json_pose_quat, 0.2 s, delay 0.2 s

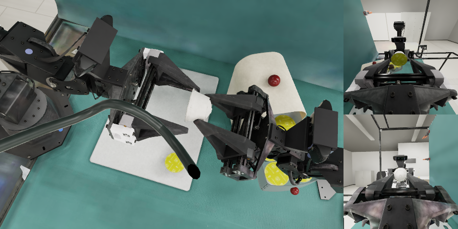R -4 25 353, -2 87 50, 100 2 0, 41. L -7 55 353, 1 -100 -3, -100 -1 -1, 66. Camera -212 18 737, 43 13 -89, 29 -96 0
{"right": {"position": [-0.004, 0.025, 0.353], "rotation": [0.616, -0.350, -0.358, -0.608], "gripper": 0.041}, "left": {"position": [-0.007, 0.055, 0.353], "rotation": [0.489, 0.507, -0.508, 0.496], "gripper": 0.066}}

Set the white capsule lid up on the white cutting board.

{"right": {"rotation": [0.616, -0.349, -0.358, -0.609], "gripper": 0.031}, "left": {"position": [-0.005, 0.055, 0.354], "rotation": [0.490, 0.510, -0.503, 0.497]}}
